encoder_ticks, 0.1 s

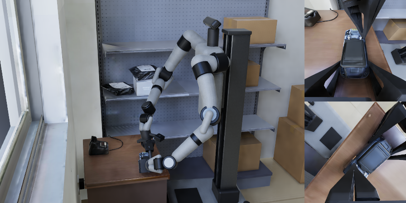R joints -33 8 -75 -75 -33 11 -63, 329 113 41, -19 19 -96, 68 73 1, 0. L joints 1 41 -17 -67 4 -35 -68, 348 196 13, 5 -84 -54, -100 -6 0, 67. Camera 494 1736 935, -10 -93 -34, -99 11 0
1675,2138,1197,1195,1669,2174,1327,0,2065,2512,1858,1288,2088,1648,1271,67

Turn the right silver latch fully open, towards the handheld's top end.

1670,2139,1206,1177,1691,2200,1317,15,2065,2515,1853,1284,2091,1656,1268,26
